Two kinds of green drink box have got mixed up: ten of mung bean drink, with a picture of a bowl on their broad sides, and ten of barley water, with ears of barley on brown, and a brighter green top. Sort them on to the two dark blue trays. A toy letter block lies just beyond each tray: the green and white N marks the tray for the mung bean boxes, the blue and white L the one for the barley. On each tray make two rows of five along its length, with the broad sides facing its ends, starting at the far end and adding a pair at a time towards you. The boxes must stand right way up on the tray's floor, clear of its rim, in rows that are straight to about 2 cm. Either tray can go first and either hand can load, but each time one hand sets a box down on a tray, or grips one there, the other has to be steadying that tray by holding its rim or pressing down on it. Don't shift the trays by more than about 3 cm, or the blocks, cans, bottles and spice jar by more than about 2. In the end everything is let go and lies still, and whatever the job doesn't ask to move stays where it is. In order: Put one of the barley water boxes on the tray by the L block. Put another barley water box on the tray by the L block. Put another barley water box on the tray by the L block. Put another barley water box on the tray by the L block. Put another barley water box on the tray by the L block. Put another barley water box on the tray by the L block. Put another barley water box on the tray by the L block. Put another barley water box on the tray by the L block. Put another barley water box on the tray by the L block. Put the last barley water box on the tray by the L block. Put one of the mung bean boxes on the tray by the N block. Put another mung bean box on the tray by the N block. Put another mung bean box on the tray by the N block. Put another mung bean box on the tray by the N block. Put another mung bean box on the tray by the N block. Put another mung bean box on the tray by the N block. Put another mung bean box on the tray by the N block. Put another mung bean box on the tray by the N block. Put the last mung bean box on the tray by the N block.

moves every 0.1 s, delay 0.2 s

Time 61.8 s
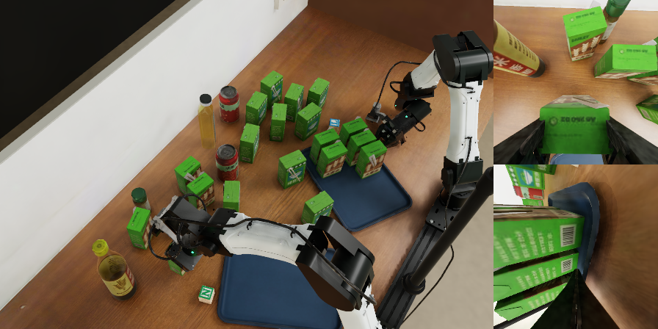C555 R585768453422544454538590521000 L461742368455584529555501584053

R510511495501496493500 L562459525503505504490
R510511495502496493500 L561462524503505504490
R510511495502496493500 L559461524504506504490
R510511495501496493500 L558458526506506505490
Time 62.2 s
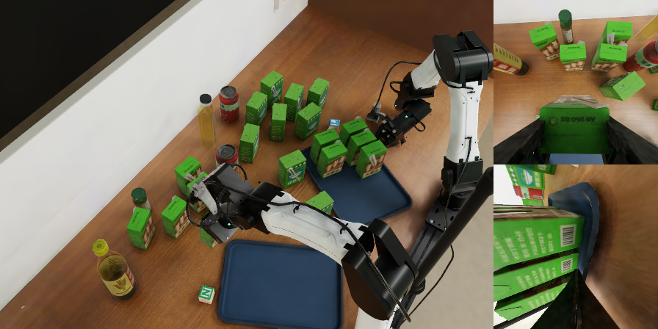C555 R585768453422544454538590521000 L484733378459585533564501577053

R510511495501496493500 L557456528507506505490
R510511495502496493500 L558458528506506504490
R510511495502496493500 L558460528506506504490
R510511495501496493500 L556463533506506504490
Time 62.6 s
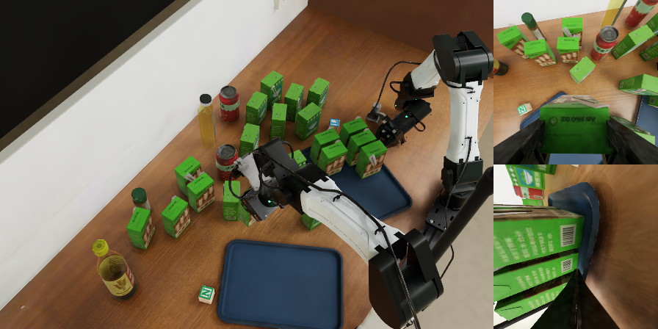C555 R585768453422544454538590521000 L507728389464585538574501567053

R510511495501496493500 L554462538507506504490
R510511495501496493500 L553463541508505504490
R510511495502496493500 L554469541507505503490
R510511495502496493500 L554479542507504503490
